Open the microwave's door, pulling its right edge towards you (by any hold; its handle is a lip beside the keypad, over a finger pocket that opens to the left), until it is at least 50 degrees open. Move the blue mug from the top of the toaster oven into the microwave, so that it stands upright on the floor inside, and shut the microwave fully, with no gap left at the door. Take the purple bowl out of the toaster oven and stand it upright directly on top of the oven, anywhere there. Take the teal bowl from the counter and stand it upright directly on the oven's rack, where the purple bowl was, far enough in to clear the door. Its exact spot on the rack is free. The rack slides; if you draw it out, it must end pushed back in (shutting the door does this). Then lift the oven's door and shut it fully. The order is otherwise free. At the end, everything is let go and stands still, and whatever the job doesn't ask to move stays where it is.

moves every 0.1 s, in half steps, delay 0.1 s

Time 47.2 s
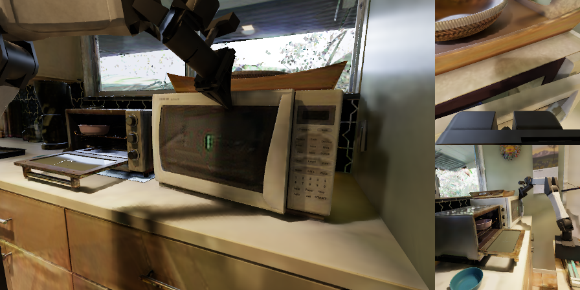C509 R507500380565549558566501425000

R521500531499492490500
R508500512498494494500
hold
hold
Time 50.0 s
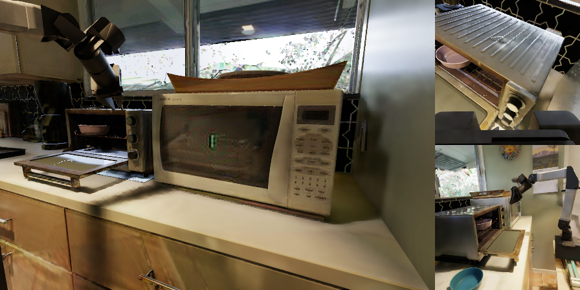C509 R418502421487547587596482524020

R351520539512452485506
R353520540514454485500
R359522540513458487506
R366526540511464488505
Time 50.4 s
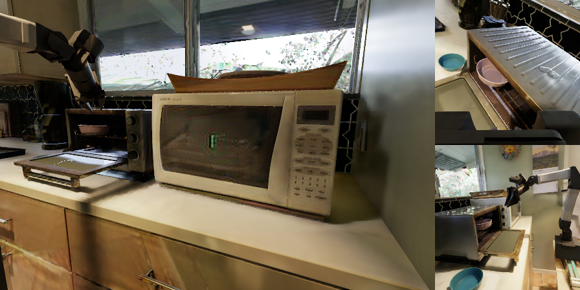C509 R394503434464540584582470549026

R392536535504476492505
R415554536494486496500
R449568530483496500500
R468572524479502501500
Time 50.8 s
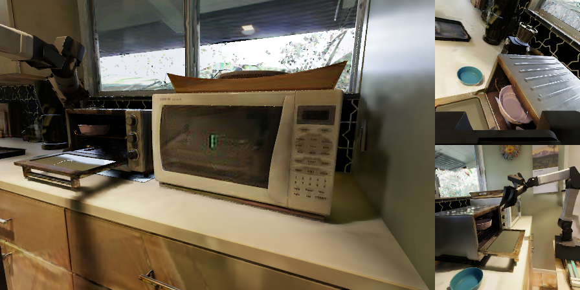C509 R375501442450534580569460560029

R491548510484506501500
R503524501492508501500
R507508496496508499500
R506506494496508499500
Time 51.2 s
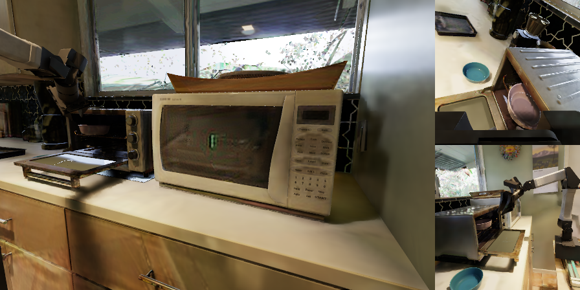C509 R370510446448539576567465565029

R506508494494508500500
R506508494494508500500
R504506492496506499500
R502506493
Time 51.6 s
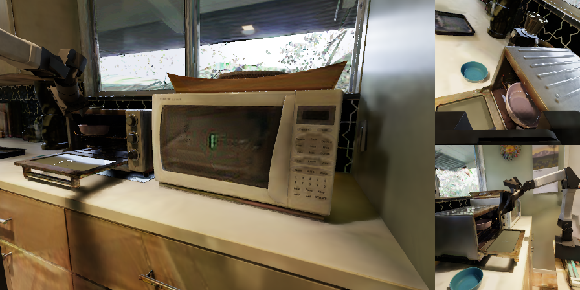C509 R371510446449540576568465564029

R499504492
R499502492
R497502492
R498500494
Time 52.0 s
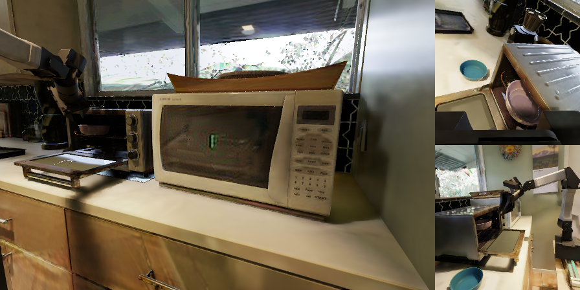C509 R371510446451541577570466563029

R498500494
R498500494
R498500494
hold
hold
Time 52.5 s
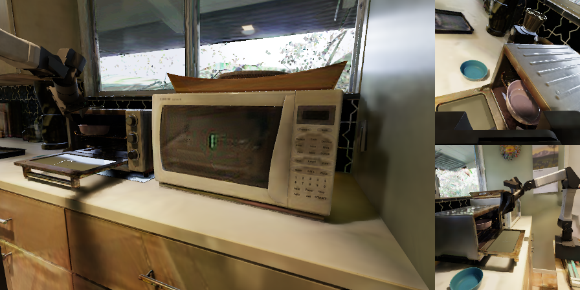C509 R371510446451541577570466563029

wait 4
R495502523504502499500
R490502546508504497500
R481516568508506497500
R477538580501506497500
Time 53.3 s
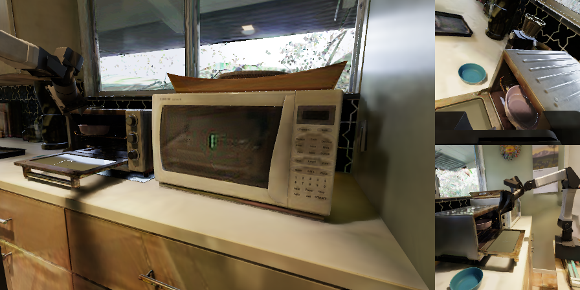C509 R369508448450538578569462562029

R473554581496506499500
R473546581
R477530574502504499500
R479522569502504499500
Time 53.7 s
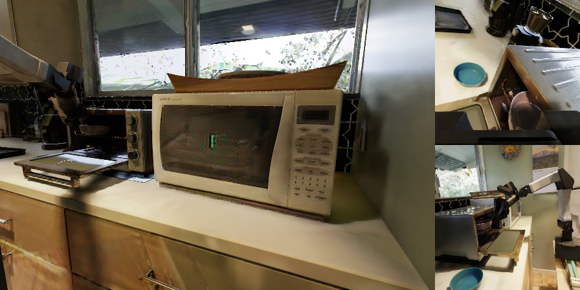C509 R363518458450540577568463563029

R484520556
R484520552500502500500
R493512541
R501504534
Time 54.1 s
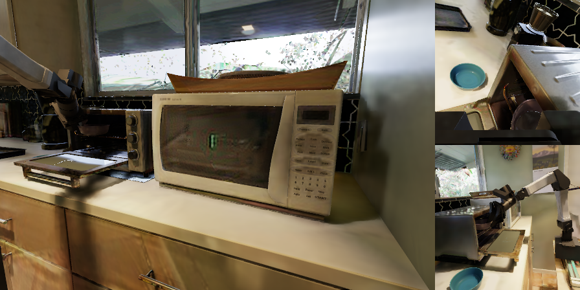C509 R359522462450541576568463564029

R503496528503504501470
R505494528504504501470
R503494528504504501483
R503496527
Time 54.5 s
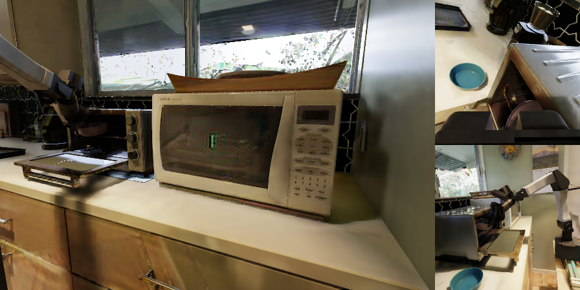C509 R359523464450541576568464564004

R503500520
R502502512
R502504506
R501504502
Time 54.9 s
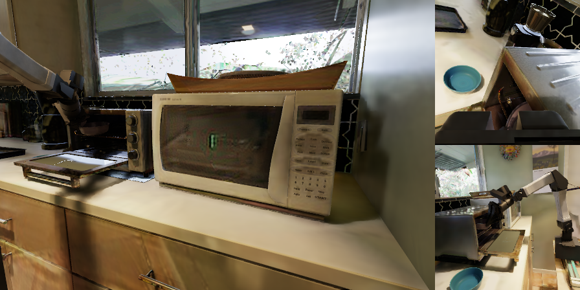C509 R359522466451540578569463562004

R500504500
R500504500
R500504500
R500504500
R500504500
R500504500
R500504500
R499504498
hold
R500504500
hold
R496494482
R491484467496502499496
R480480443
R473472422500502500496
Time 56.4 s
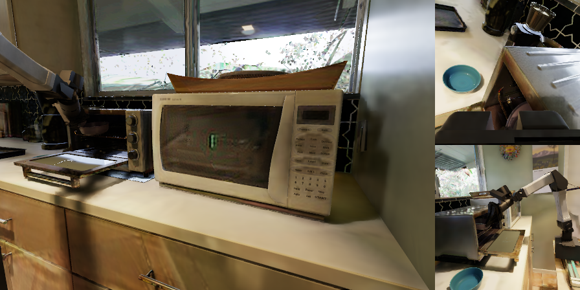C509 R359522467452540578569463562004

R471468409
R471468404
R472468406504504501496
R474472405
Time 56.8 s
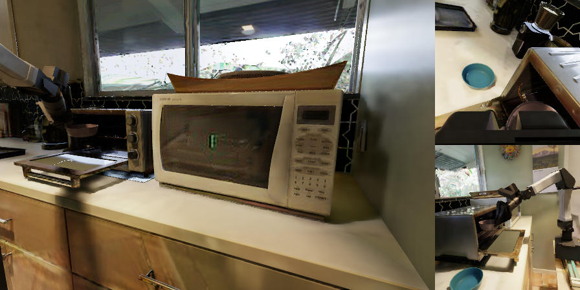C509 R353522455452543576569465563004

R482478405497500491496
R491488401492496482496
R501462423492496477496
R508434442494496477496
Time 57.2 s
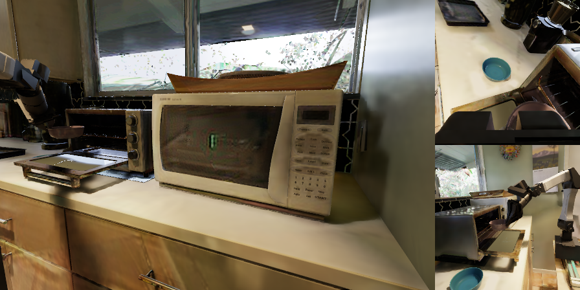C509 R348522438453552571567468567004

R514378487507502483496
R515324526525506492496
R525320555530512496496
R534354562524518496496
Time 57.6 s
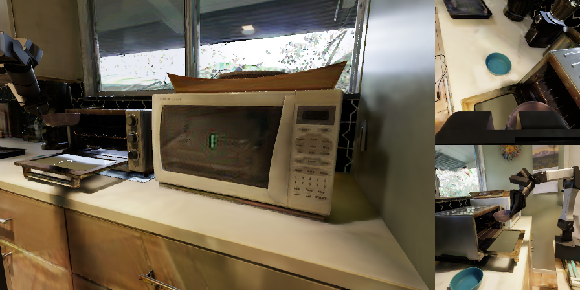C509 R349507436458557571565465567004

R546400573512522498496
R558422584508526499496
R563440590508520499496
R557450590508514499496
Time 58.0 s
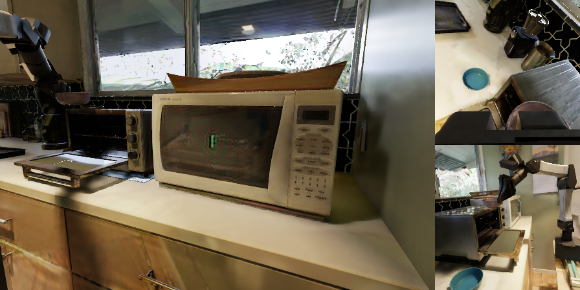C509 R354492450465553577571461559004

R553464585508506499496
R547472581508502499496
R543482574510500499496
R537484572513498500496
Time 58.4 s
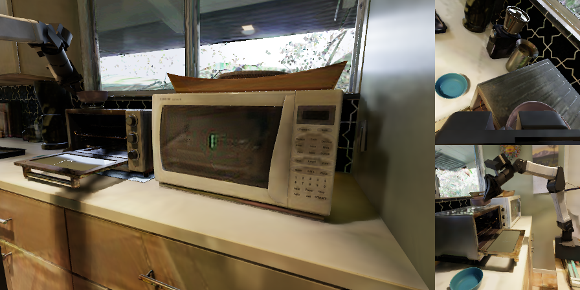C509 R362490465471552580575460553004

R528492552513496500496
R522494535512496498496
R513494513510494499496
R507496502508494497496
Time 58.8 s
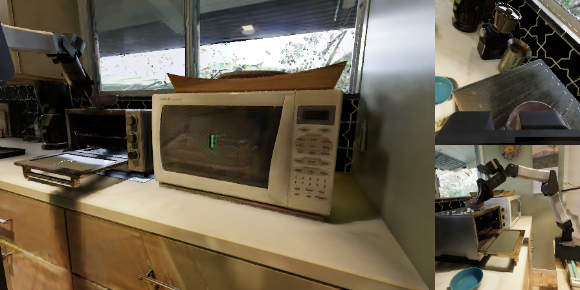C509 R367493475472550582576459551004

R506512492499494498496
R507520483496496499496
R507506485
R507496485
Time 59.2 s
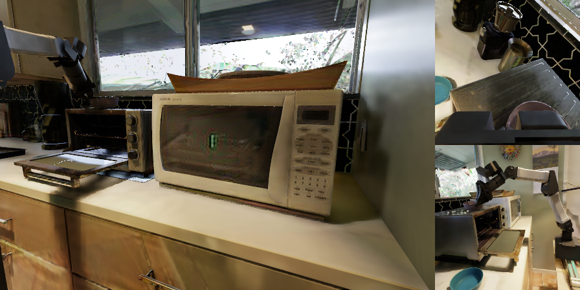C509 R366495477472550582576459551004

R509494482501496497532
R509494482501496497532
R509492482502496499526
R509482482504496499505
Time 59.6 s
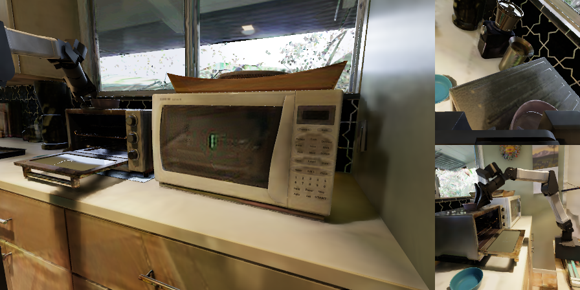C509 R366497477472550582575459551031

R507474485
R504472486
R499478490
R498488494
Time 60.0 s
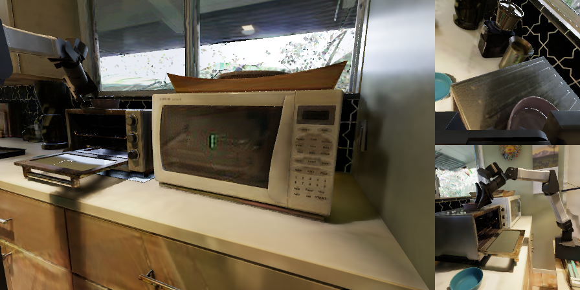C509 R368496476471550582575458552037

hold
R498506501
R501506502
R501504502
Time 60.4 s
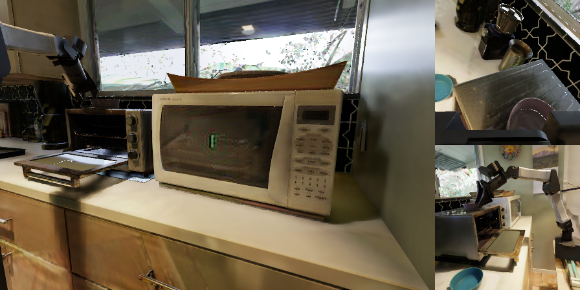C509 R368494475470549582574458552037

R499504503
R501504502
hold
R501504502
R501504502
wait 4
R501498496496500499500
R502492489492500501500
R505476490
R505460502
R508464504
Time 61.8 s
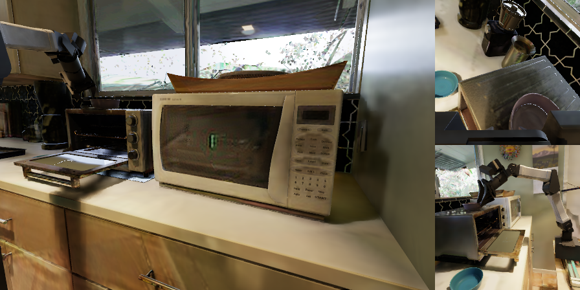C509 R368492472470552580574460553037

R505476502
R504480499496500501500
R502476495
R501470497
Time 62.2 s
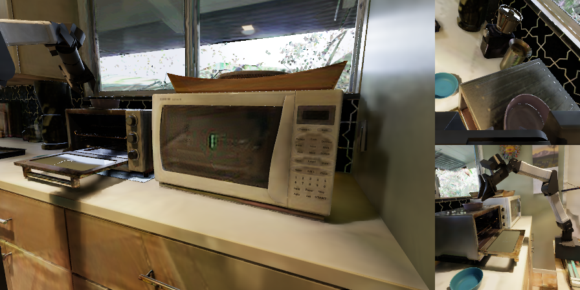C509 R369487470471553580575460553037

R502466499
R503470503
R502478506
R494482513506496504500
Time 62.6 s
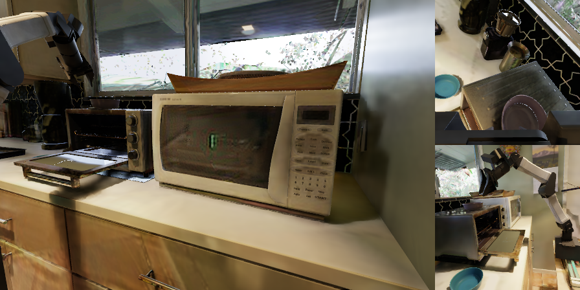C509 R369480468471552580575460553037

R482482517507494508500
R456484519508488516500
R433486521510482522500
R412506515505476526500
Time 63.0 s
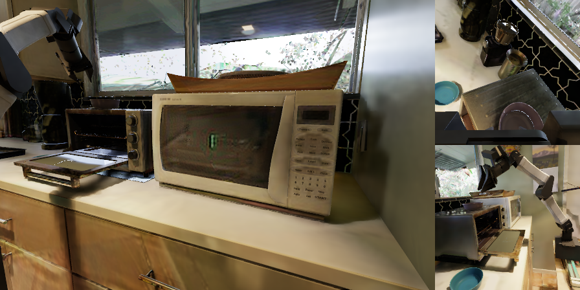C509 R368476469468548582575460553037

R396528504498472526500
R388530482500468523500
R389508473510468522500
R393504465517470518500
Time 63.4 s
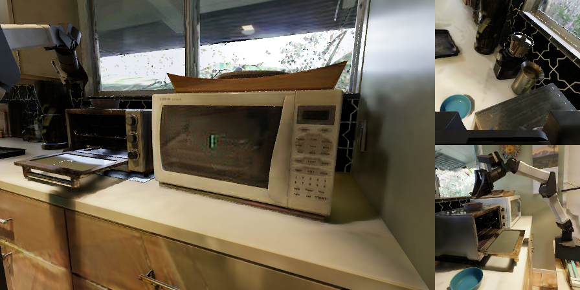C509 R353483475452541578572466561037

R394510463519472512500
R394538463515478507500
R395564466514486504500
R404598466503500501500
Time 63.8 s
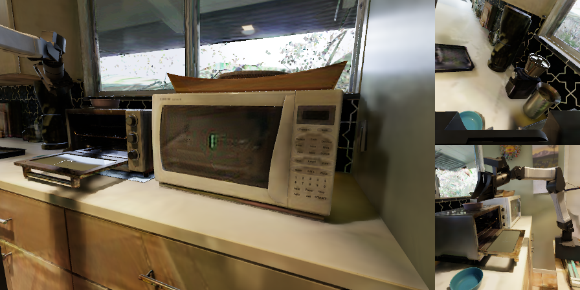C509 R337488473440527575565461566037

R412620467493512498500
R426632470483528500500
R436632475477540502500
R441628482476544504500
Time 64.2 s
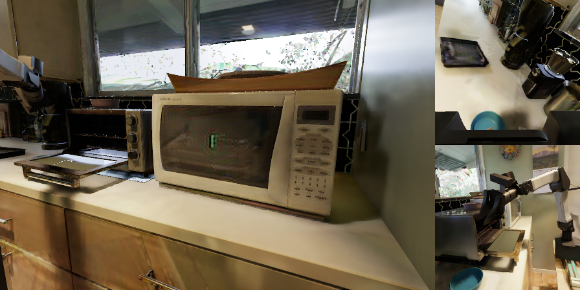C509 R319509467441530575565463567037

R440634493476544504500
R446644510475530500500
R453650516475518496500
R470622523484510495500
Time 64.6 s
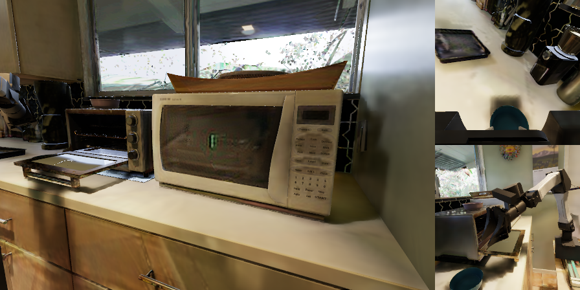C509 R307527465451537579574469560037

R478586527490508497500
R484540520496506499500
R484512516
R484490514
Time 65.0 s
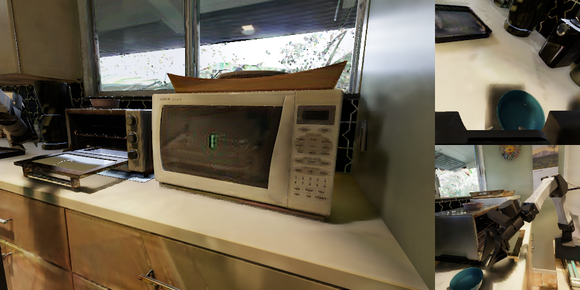C509 R307542466455545577575472560037

R483488512
R484494510
R484494510
R486498507
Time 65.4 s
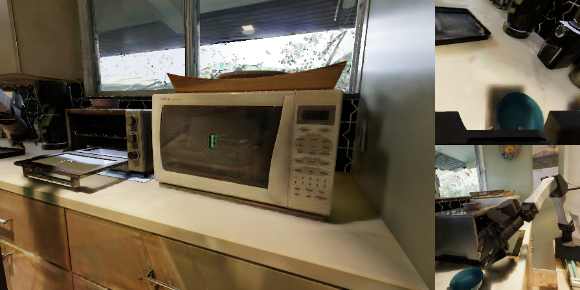C509 R306541467455543578575472559037

R493504504
R499506503
R501504502
hold
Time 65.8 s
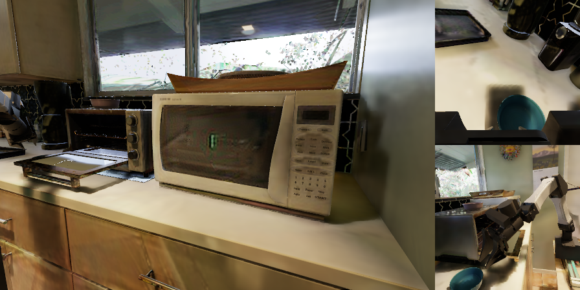C509 R304541468455543578576472559037

hold
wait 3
R488514515503500501500
R478530529505498502500
R471558538
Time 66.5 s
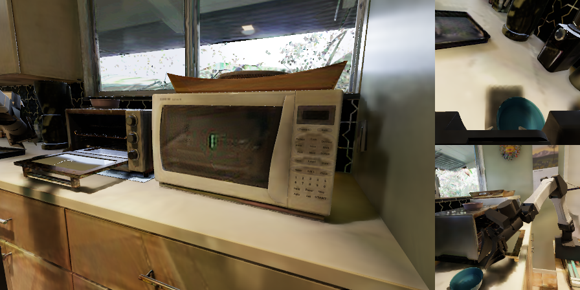C509 R303541470455541579576471558037

R468584536497498497500
R469586534494498496500
R471574533495498498500
R477550531
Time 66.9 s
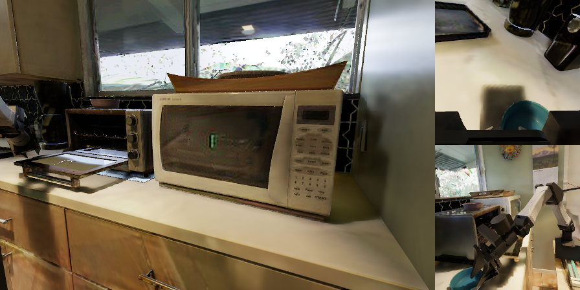C509 R299552476454542579576472559037

R482534527
R489516517
R494508506
R496502501500498500463
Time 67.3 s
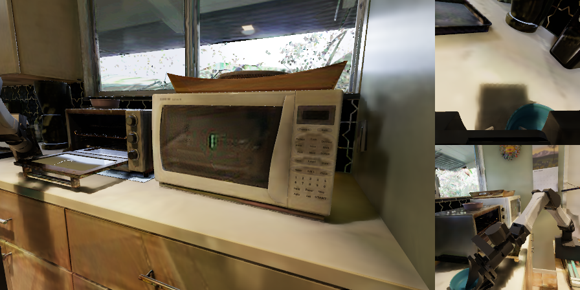C509 R296560481454543578575472559037

R498500501500500500463
R497502499499500498478
R499506498497498499494
R499506498497498499494
